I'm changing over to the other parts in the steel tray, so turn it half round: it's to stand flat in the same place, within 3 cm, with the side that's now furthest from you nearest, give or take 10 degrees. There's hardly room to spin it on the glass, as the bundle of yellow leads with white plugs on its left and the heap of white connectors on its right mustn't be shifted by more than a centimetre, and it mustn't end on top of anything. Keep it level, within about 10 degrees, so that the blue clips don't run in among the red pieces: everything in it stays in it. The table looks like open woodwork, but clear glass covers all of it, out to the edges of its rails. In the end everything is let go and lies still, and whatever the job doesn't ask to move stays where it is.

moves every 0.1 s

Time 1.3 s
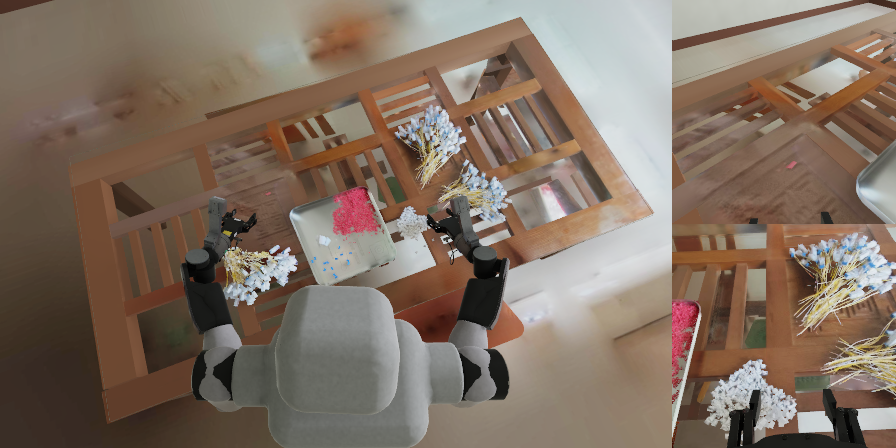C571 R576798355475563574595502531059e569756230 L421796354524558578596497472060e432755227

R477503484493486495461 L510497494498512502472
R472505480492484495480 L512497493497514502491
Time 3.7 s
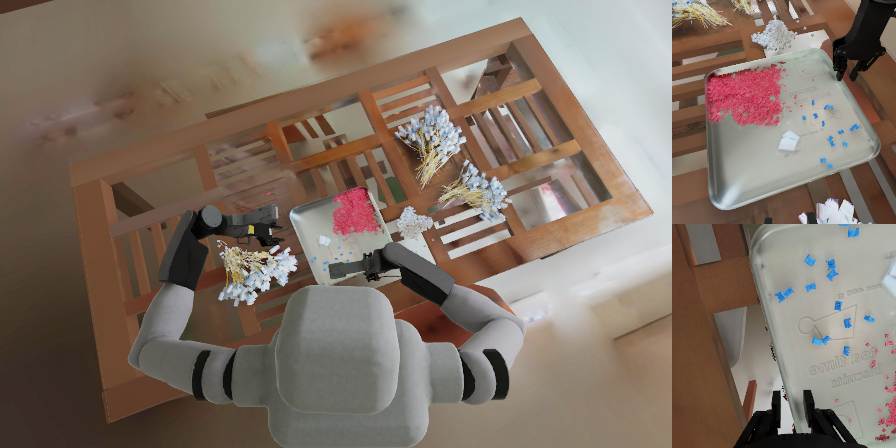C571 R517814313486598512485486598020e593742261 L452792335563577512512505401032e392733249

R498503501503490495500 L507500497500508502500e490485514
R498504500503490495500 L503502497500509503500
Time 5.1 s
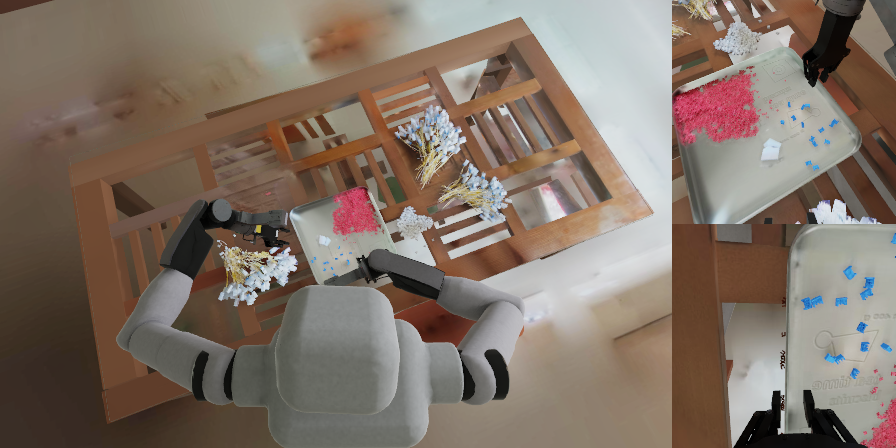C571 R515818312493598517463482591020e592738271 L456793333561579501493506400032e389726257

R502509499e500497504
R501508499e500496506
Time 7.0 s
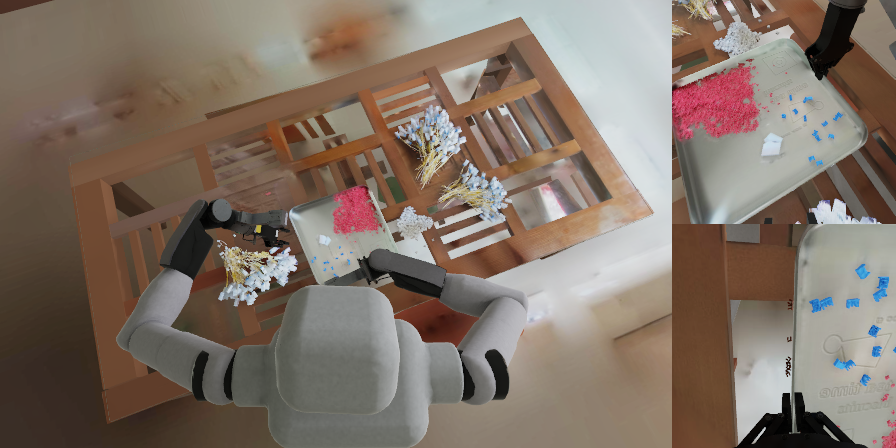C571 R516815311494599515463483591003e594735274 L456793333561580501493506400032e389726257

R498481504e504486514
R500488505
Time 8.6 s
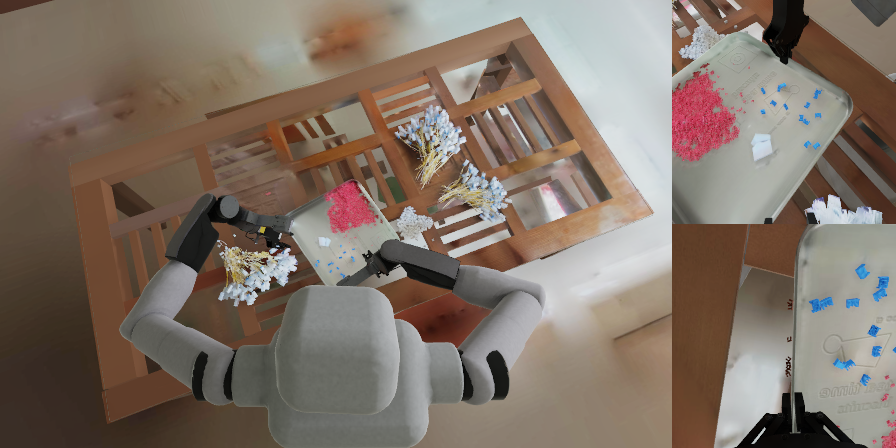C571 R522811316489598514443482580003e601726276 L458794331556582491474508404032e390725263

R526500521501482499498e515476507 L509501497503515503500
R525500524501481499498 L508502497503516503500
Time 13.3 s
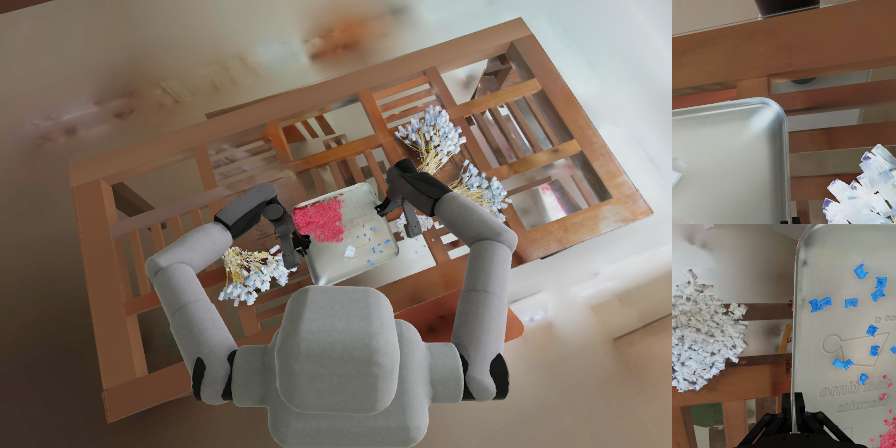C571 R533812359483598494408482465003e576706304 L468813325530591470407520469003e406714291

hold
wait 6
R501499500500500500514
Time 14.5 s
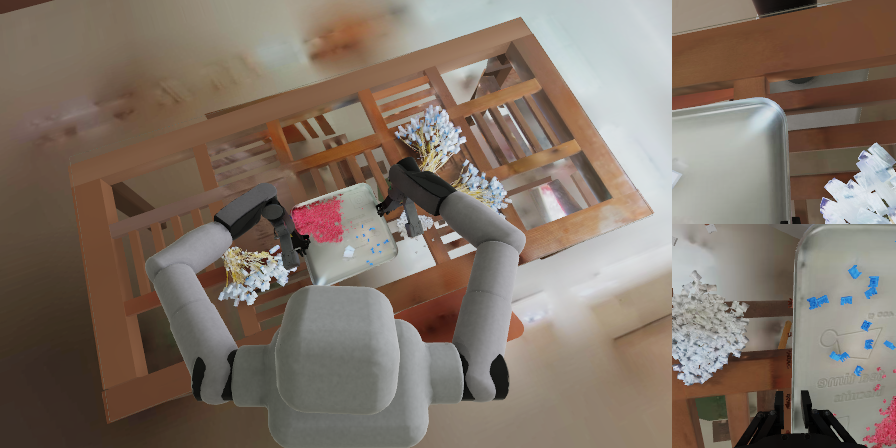C571 R533807359482598497408482466015e581703303 L468813325529591470407520468003e405714290

R509466503508501504500e533468493 L506491493500492499498
R513475502506500501500 L504492494500494500498
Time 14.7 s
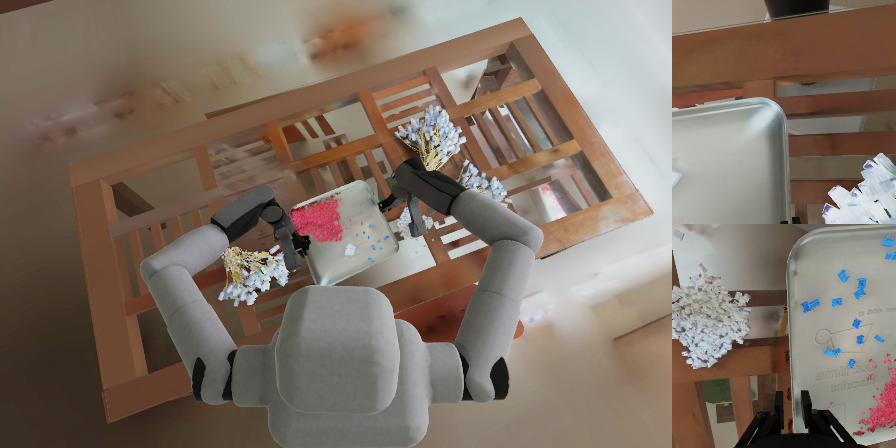C571 R535800360480598503408482465015e587698302 L468812324531591472409520463003e403713289

R522487503505501501500 L505495489500492500498
R529494505505501502500 L508498485500487500498
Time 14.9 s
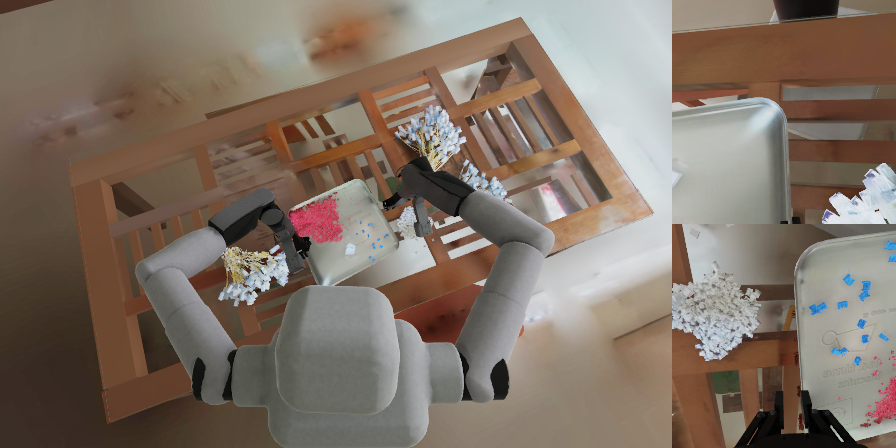C571 R539798361479598506408482465015e591696300 L469811322532591474412519457003e400713287

R528497504504501502500 L507499486500489499498
R522499502503501502500 L508499485500488499498
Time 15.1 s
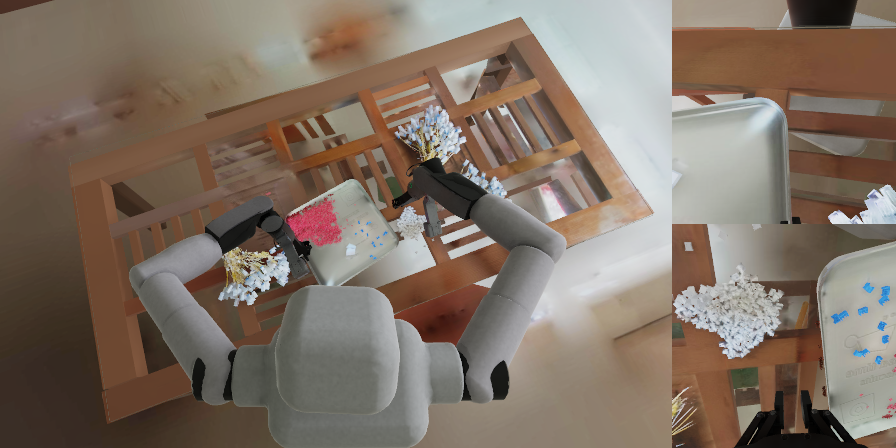C571 R545798362478597509408482465015e595695298 L470812319535591477416519450003e397713284

R519500501 L510498484500483499498
R515501501e504492498 L513498480499482499498
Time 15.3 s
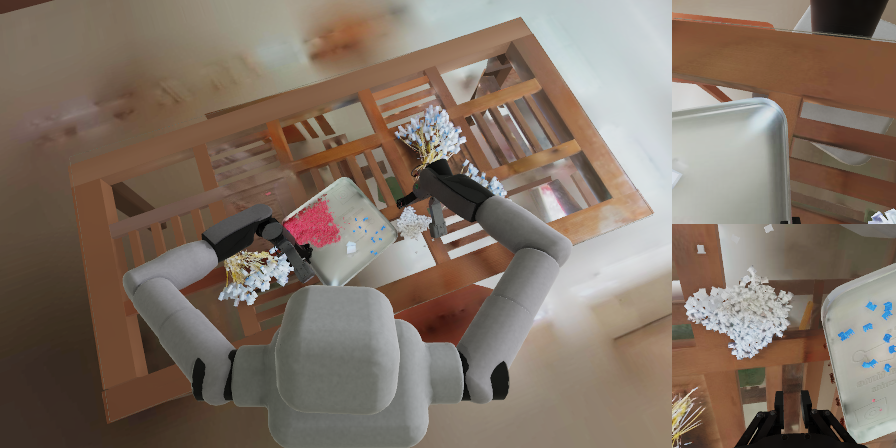C571 R548798362477597510408481465015e597694297 L472811316537591482423519439003e394713281

R506500501e500492501 L515498481499482499498
L519498484500482499498
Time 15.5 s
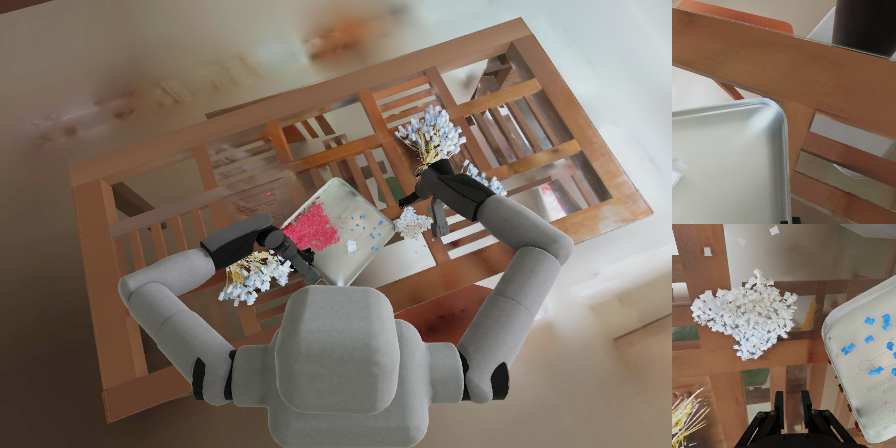C571 R549798362477597510408482465015e597693297 L475811312539591487432519429003e392714278

L521499486500482500498
L524499488499483500498
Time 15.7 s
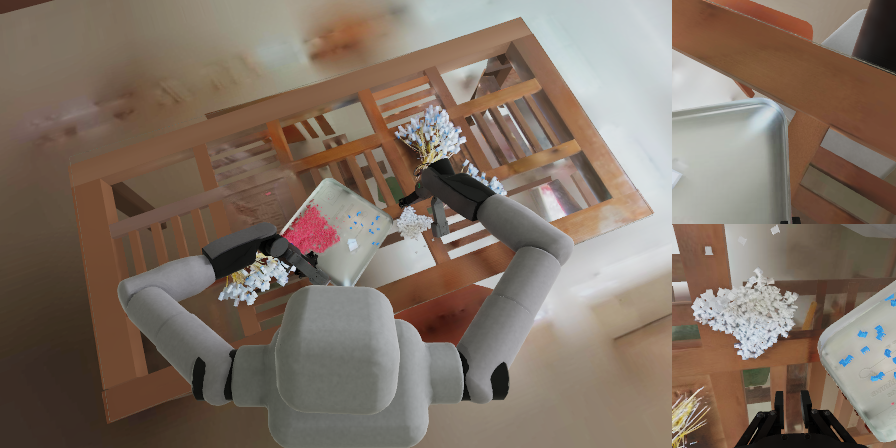C571 R549798362477597510408482465015e597693297 L479812310540591492442519421003e391715276

L526498490499483499498
L529498492500482499498
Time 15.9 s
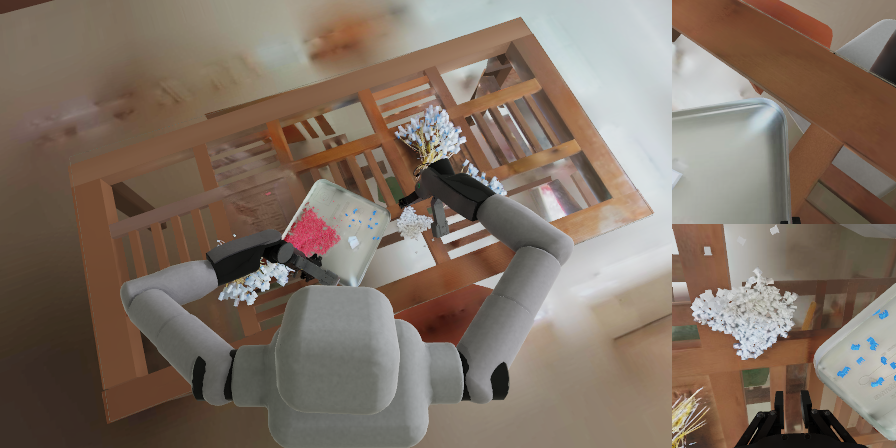C571 R549798362477597510408482465015e596693297 L483812309541591497453518413003e392717275

L531498493500482499498
Re498493502 L533498494500483498498
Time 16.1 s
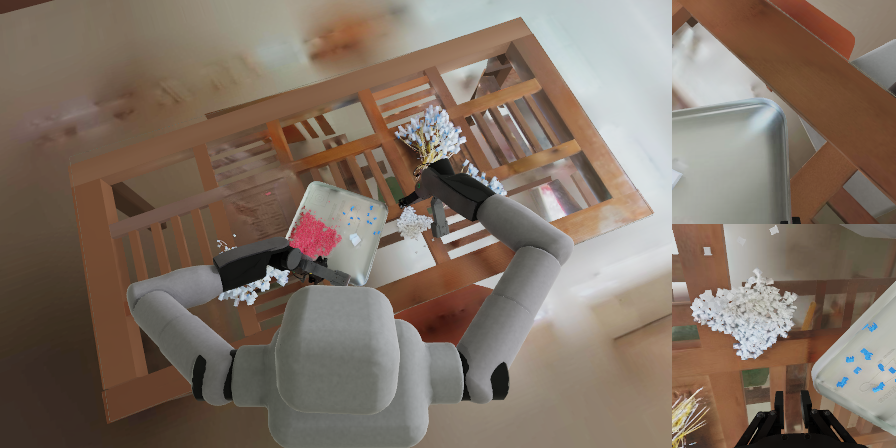C571 R549798362477597510408481465015e596692297 L488812308541591503466518408003e394721274

Re498493502 L533497497500483498498e516527494
L533497498500483499498e520529493
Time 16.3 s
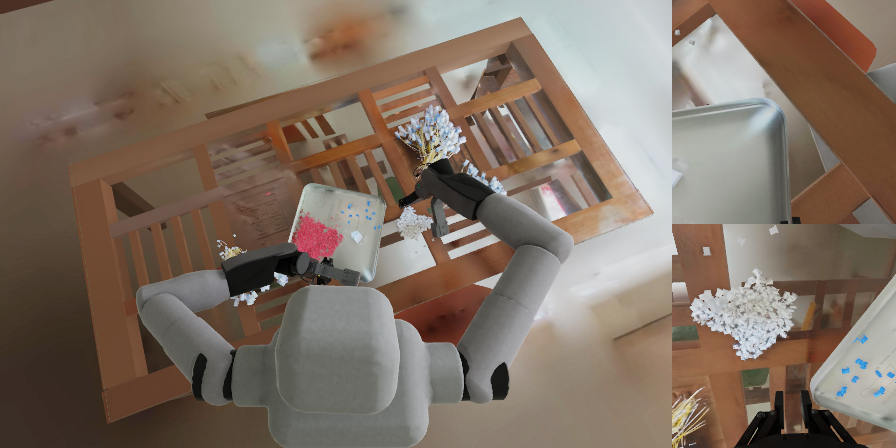C571 R549798362477597510408482465015e596691297 L494812308540591508478518404003e397726273

L534498500500482499498
R500501498 L535498501499482498498
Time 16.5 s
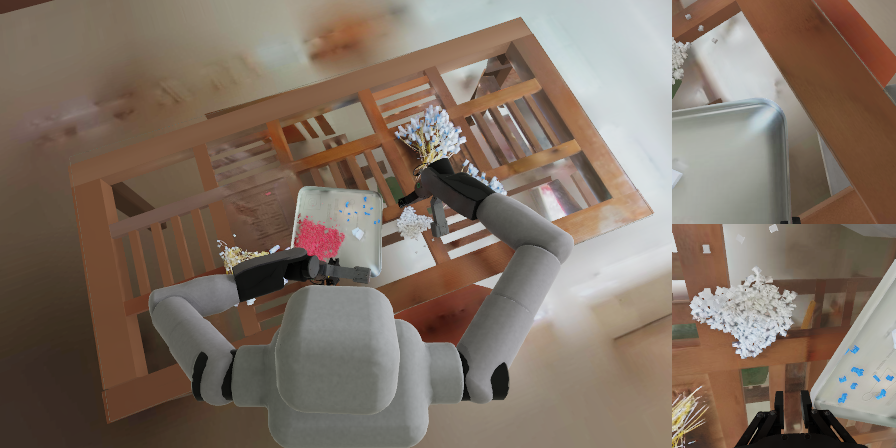C571 R549797362477597510408482465015e596691297 L500812308539591514491518402003e401731272

L534499503499483498498
L531503506500483499498
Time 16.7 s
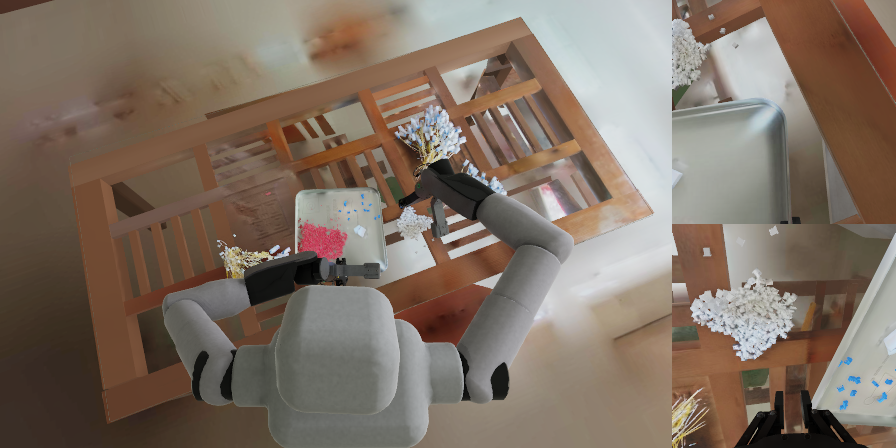C571 R549798362477597510408482465015e596691297 L506812309537591518503518402003e407737270

L529506507500483499498
L520504502499489499498
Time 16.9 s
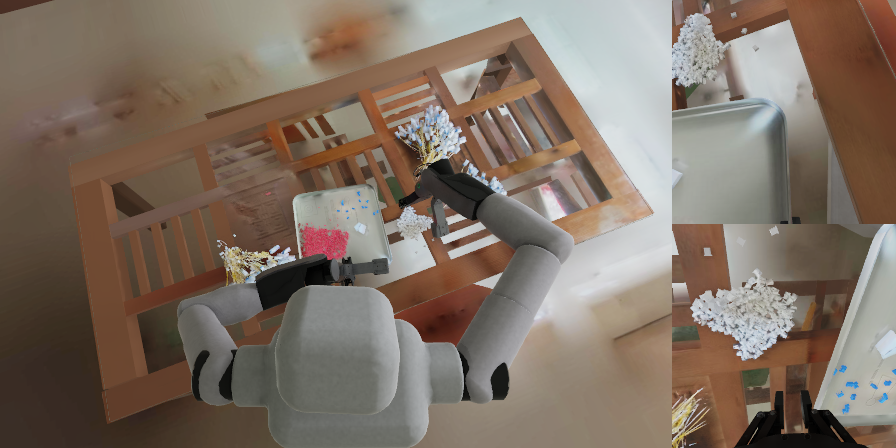C571 R549798362477597510408482465015e596691298 L510813310535591522514518403003e413742268

Re498494502 L516506502499491499498
Re498494502 L513508506500491499498
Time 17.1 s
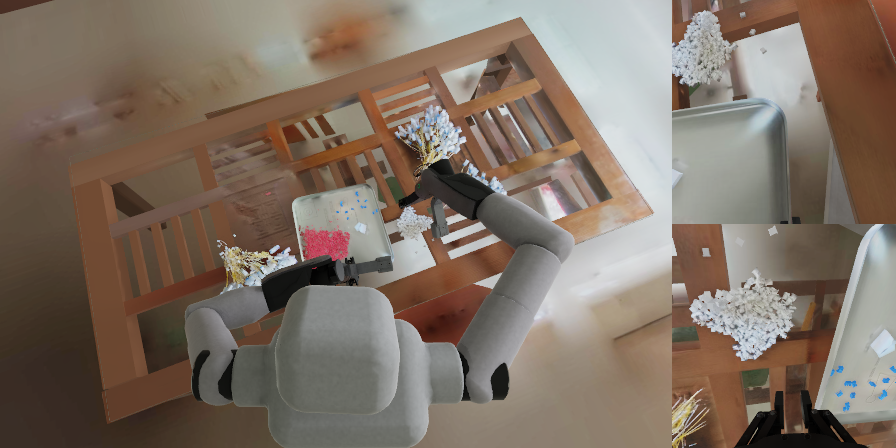C571 R549798362477597510408482465015e596690298 L513815311534591524520518404003e417745266

L512506503500493499498
L509506502500494500498
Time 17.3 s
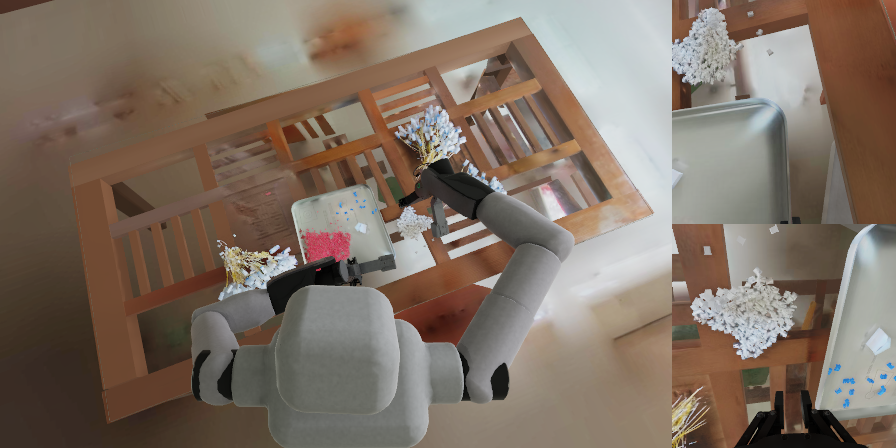C571 R549797362477597510408482465015e595690298 L515816312533591525524518405003e420747264

L508506504500495500498
L508506503500496500498
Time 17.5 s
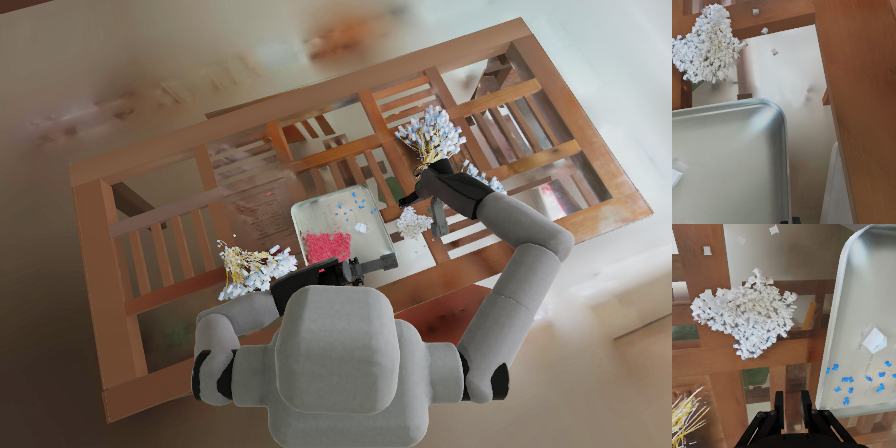C571 R549798362477597510408482465015e595690298 L516818312532591526527517405003e422749263

L505502503
L504502502500498499498
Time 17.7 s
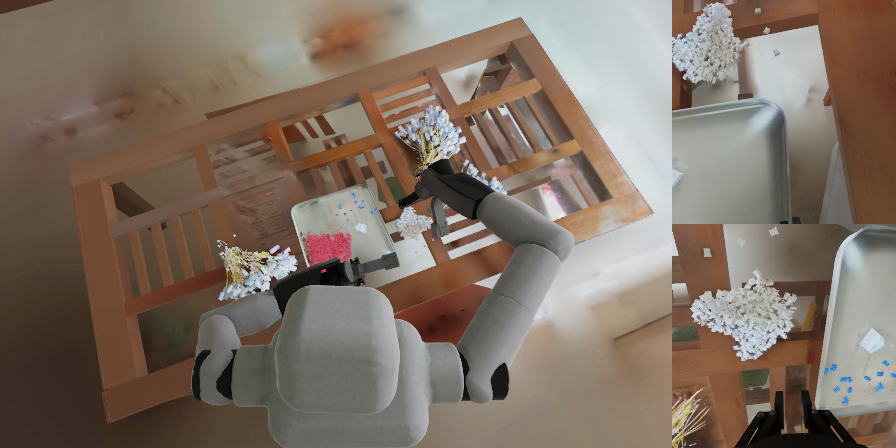C571 R549798362477597510408482465015e595690298 L517819312532591526529517406003e424749262

L503504503501498500498
L503504502501498500498
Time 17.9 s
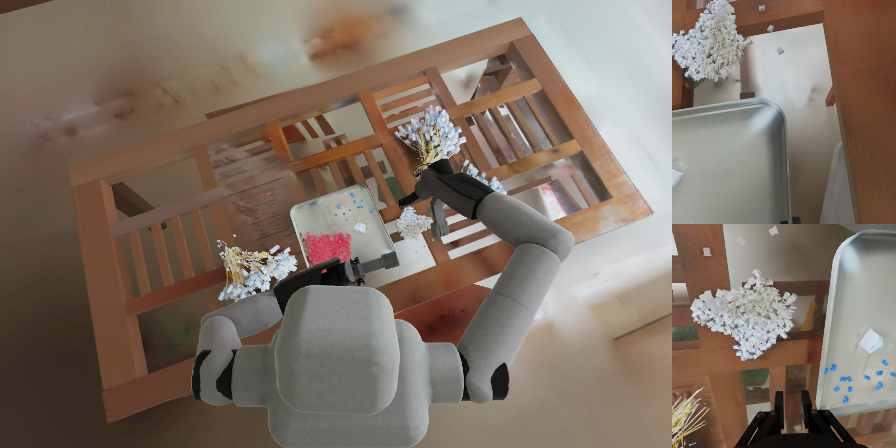C571 R549798362477597510408482465015e595690298 L517820313531591527530518406003e424750262

L503503501
L502504501
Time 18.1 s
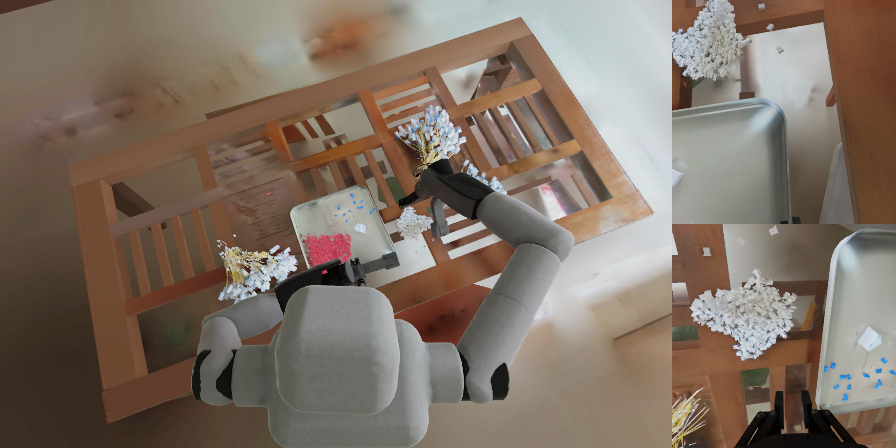C571 R549798362477597510408482465015e595690298 L517820313531591527531517406003e425750261

Re498495502 L502502501
Re498495502 L502500501
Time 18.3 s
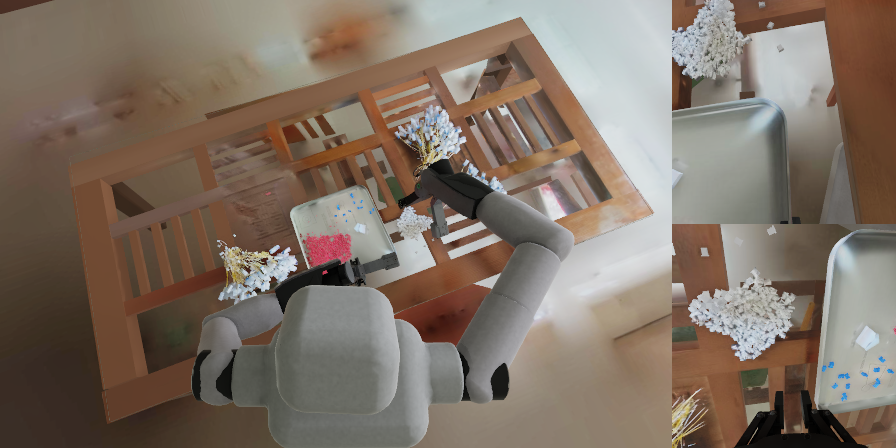C571 R549798362477597510408481465015e595689298 L517821313531591527531518407003e425750261

L502499501
L502499501
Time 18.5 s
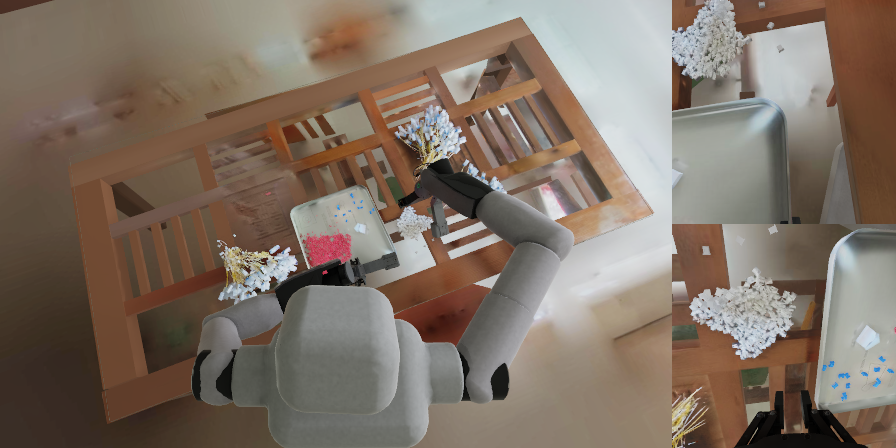C571 R549797362477597510408482465015e595689299 L517821313531591527531518407003e425750261

L502498501
L502498501
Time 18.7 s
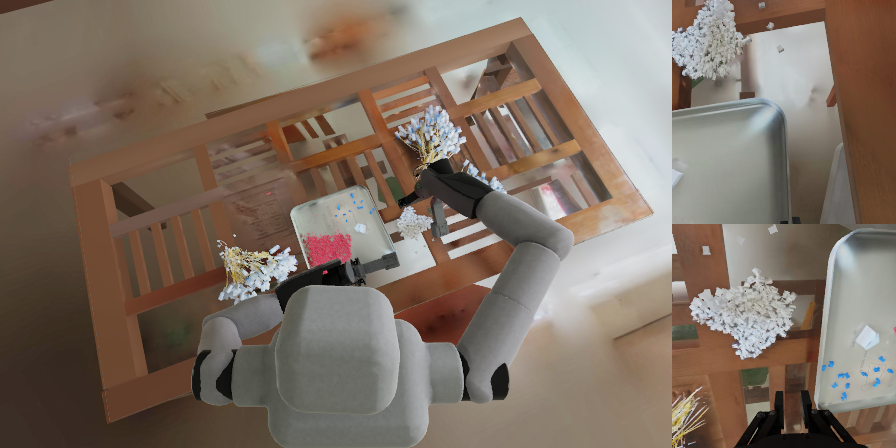C571 R549798362477597510408482465015e595689299 L517821313531591528531518407003e425750261

L501499501
hold
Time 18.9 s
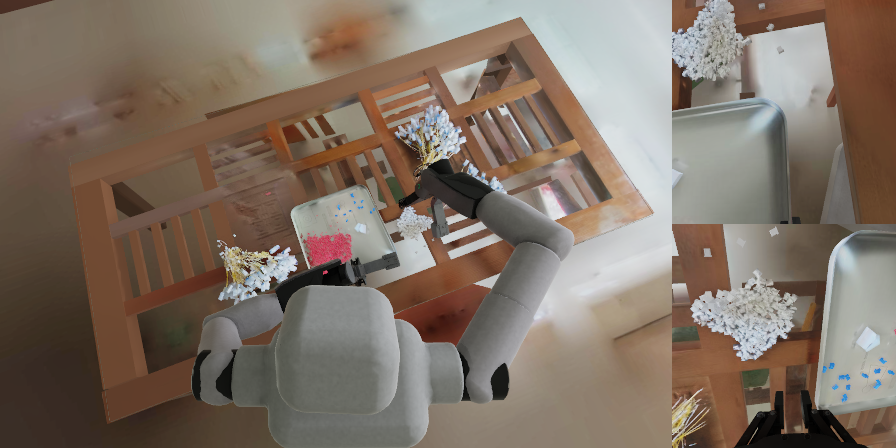C571 R549798362477597510408482465015e595689299 L517821313531591528531518407003e425750261

hold
hold
L500498500500500500514
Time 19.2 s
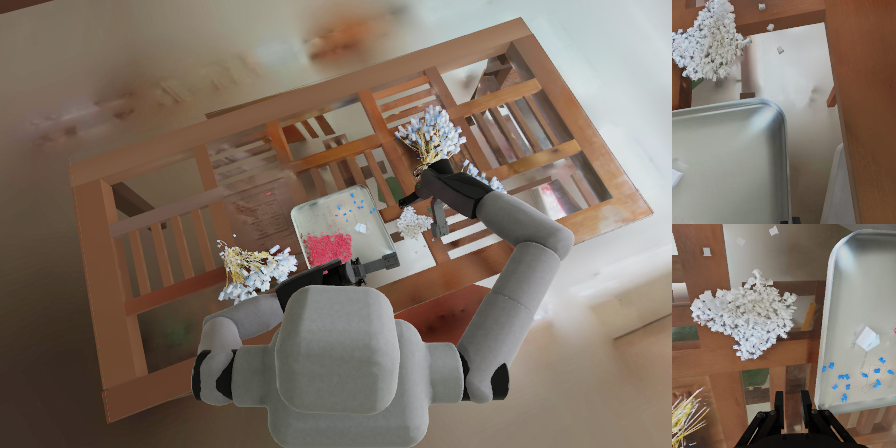C571 R549798362477597510408482465015e595689299 L517821313531591528531518407004e425750261

L500497500500500500514
L498491497500500499512
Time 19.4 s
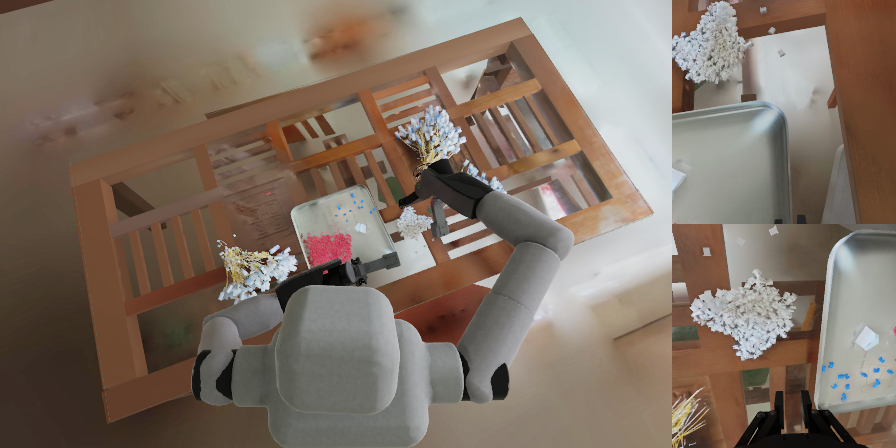C571 R549798362477597510408482465015e595689299 L518819313532590528531518407015e425750261

L495487495500500498500
L490479492501501496500
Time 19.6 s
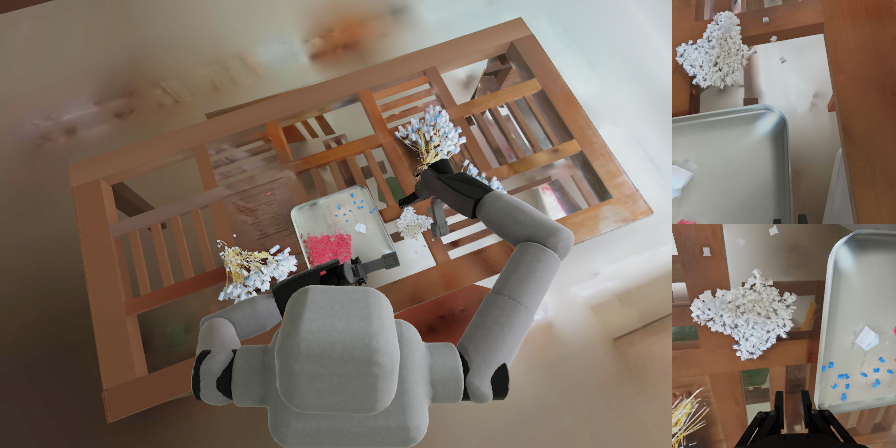C571 R549798362477597510408482465015e595689299 L517816313534589529531519407016e422750260

L488473489501501494500
L489473489501501493500
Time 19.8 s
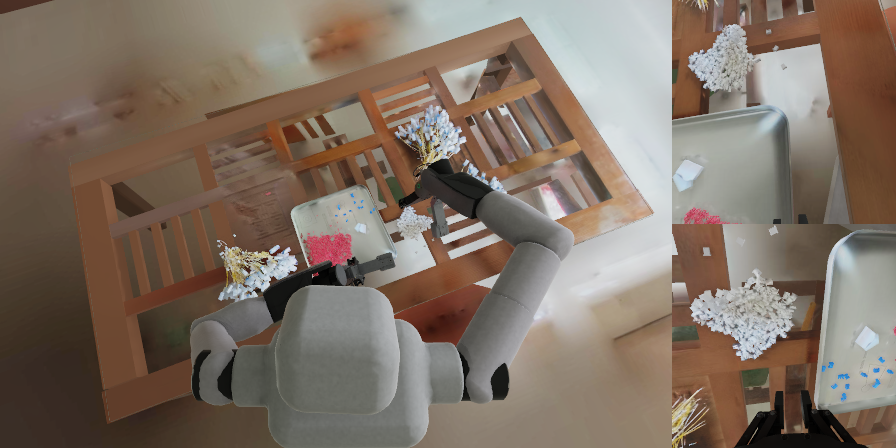C571 R549798362477597510408482465015e595689299 L515810311538587530531519407016e417749258

L490476490501502494500
L493488493500501497500
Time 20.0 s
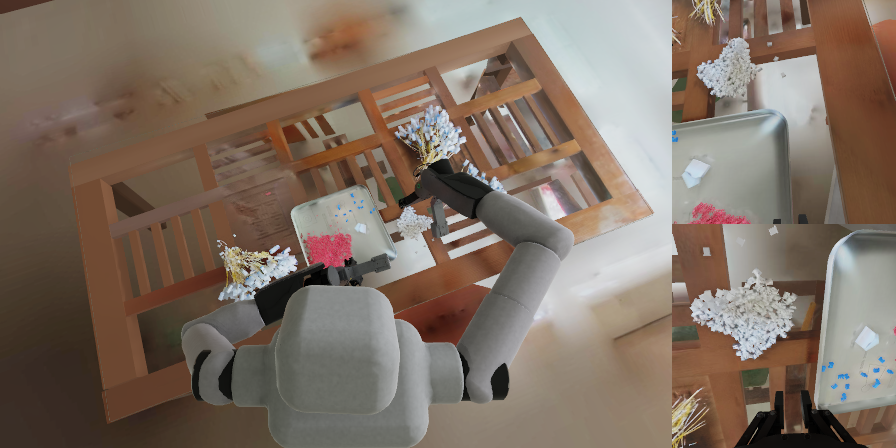C571 R549798362477597510408482465015e595689299 L514806310542586531531519407016e414747257

L496498496
L498503496
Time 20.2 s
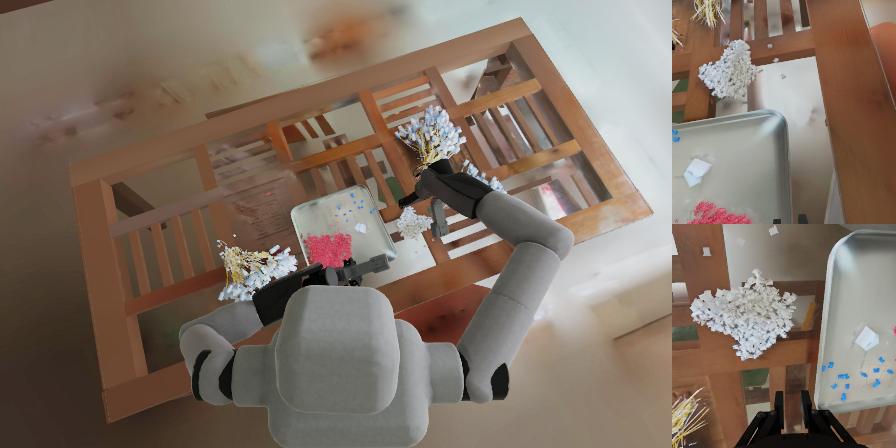C571 R549798362477597510408482465015e595689299 L513805309542585531531519407016e413747256

L498502497
L499502498
L498502498
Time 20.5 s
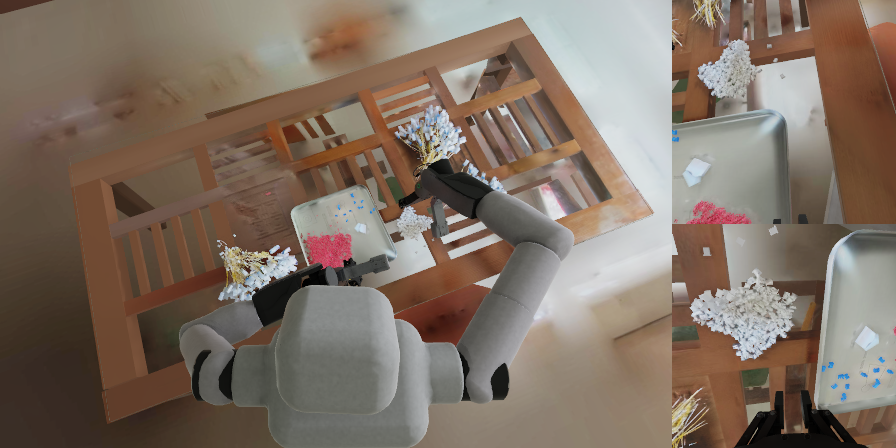C571 R549798362477597510408482465015e595689299 L513805309542585531531518407016e413747256

L498502498
L499502499
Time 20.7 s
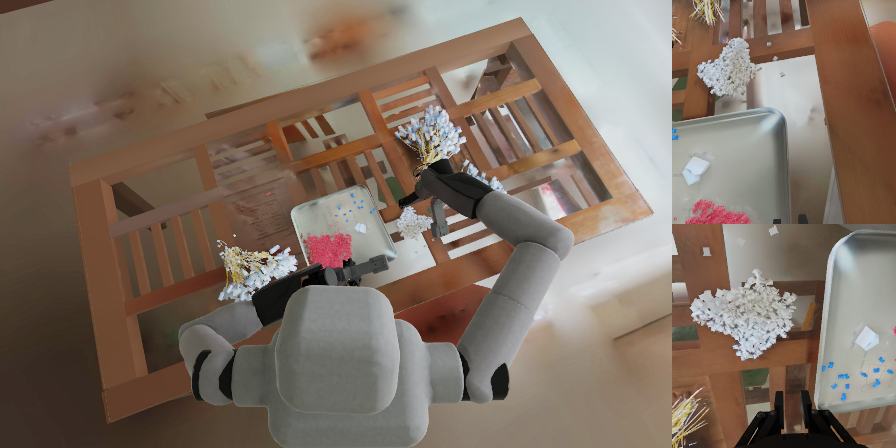C571 R549798362477597510408482465015e595689299 L513805309542585531531518407016e413747256

hold
hold
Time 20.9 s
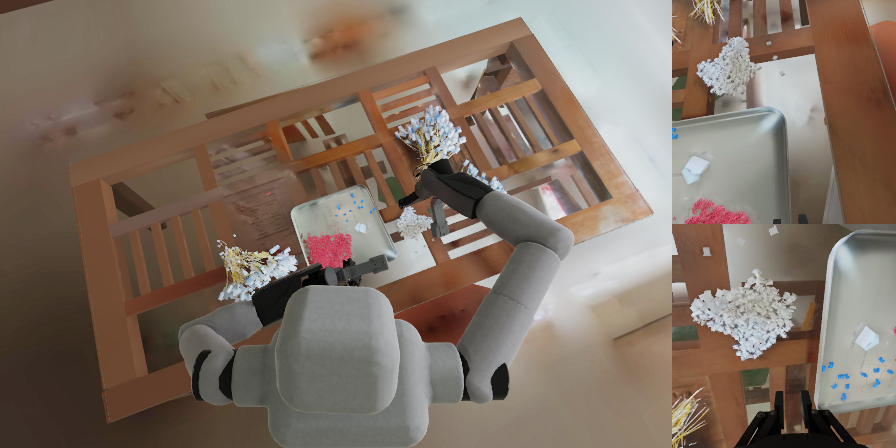C571 R549798362477597510408482465015e595689299 L513805309542585530531518407016e413747256

hold
hold
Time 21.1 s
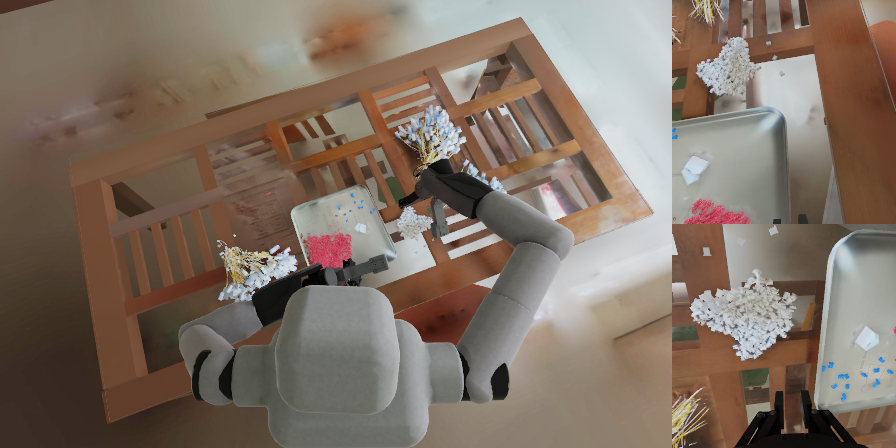C571 R549798362477597510408482465015e595689299 L513805309542586530531518407016e413747256

hold
hold
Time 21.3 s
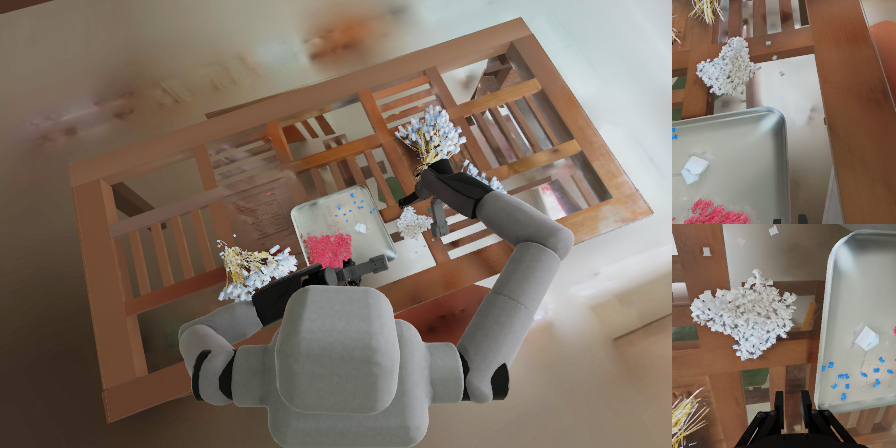C571 R549798362477597510408482465015e595689299 L513805309542586530531518407016e413747256

hold
hold
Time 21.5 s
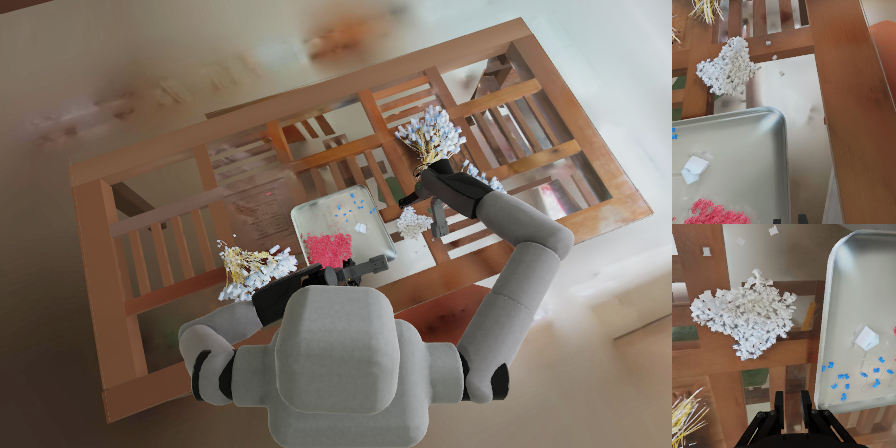C571 R549798362477597510408482465015e595689299 L513805309542586530531518407016e413747256

hold
hold
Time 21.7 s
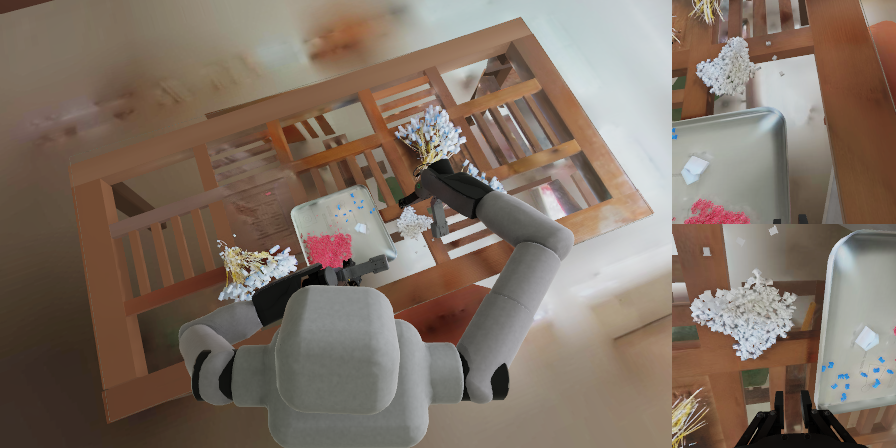C571 R549798362477597510408482465015e595689299 L513805309542586530531518407016e413747256

hold
hold
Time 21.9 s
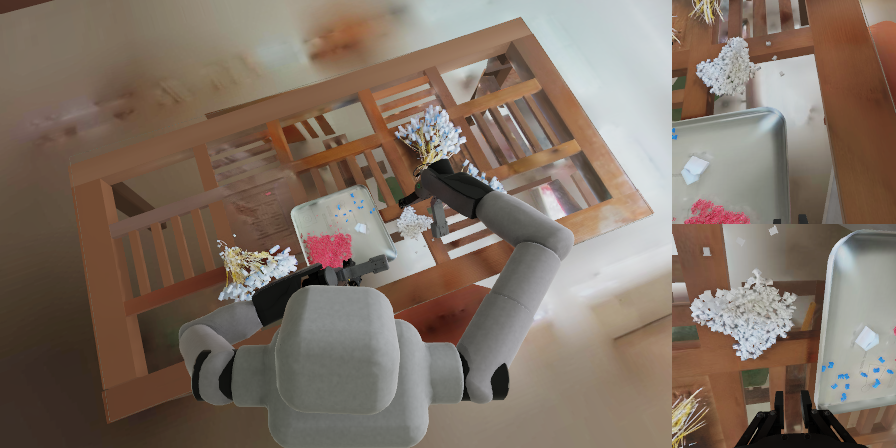C571 R549798362477597510408482465015e595689299 L513805309542585530531518407016e413747256

done
